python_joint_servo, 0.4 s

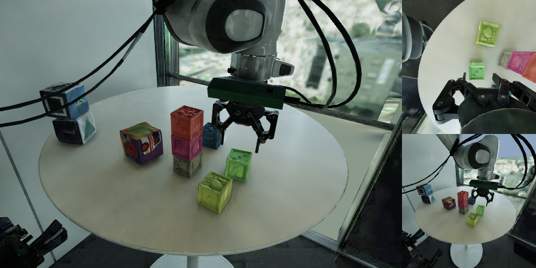R joints -10 29 -11 -105 7 132 -36, 605 -217 82, -1 0 -100, -23 97 1, 77. Camera 146 -404 386, 73 47 -49, 56 -83 4
arm.servo_j([-0.169, 0.500, -0.196, -1.833, 0.123, 2.307, -0.628])
arm.gripper.move(0.077)

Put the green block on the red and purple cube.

arm.servo_j([-0.177, 0.523, -0.189, -1.815, 0.131, 2.319, -0.660])
arm.gripper.move(0.078)
